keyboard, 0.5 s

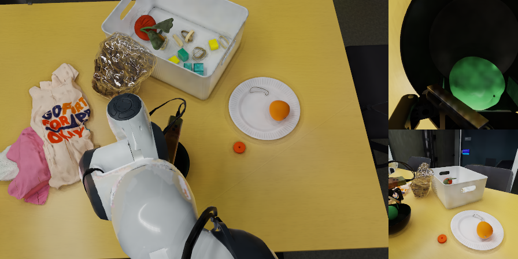R -140 960 317, 0 100 -1, -19 -1 -98, 80. Camera 1014, 0 92 40, 100 0 0

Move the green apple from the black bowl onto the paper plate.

> f1 x4
